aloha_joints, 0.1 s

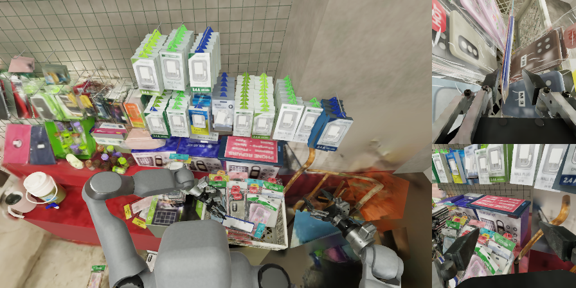R joints -145 57 125 120 80 -16 -49, 302 -457 387, 90 36 -23, 37 -93 1, 88. L joints 128 68 -79 -100 -93 11 43, 323 -99 143, -37 -64 -67, -92 17 34, 36. Camera -70 -49 1222, 62 -2 -78, -5 -100 -2
[2.236, 1.182, -1.378, -1.737, -1.623, 0.194, 0.747, 0.41, -2.532, 1.000, 2.174, 2.094, 1.392, -0.280, -0.863, 1.00]

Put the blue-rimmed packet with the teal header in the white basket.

[2.233, 1.179, -1.377, -1.735, -1.624, 0.196, 0.750, 0.42, -2.532, 1.000, 2.174, 2.094, 1.392, -0.280, -0.863, 1.00]
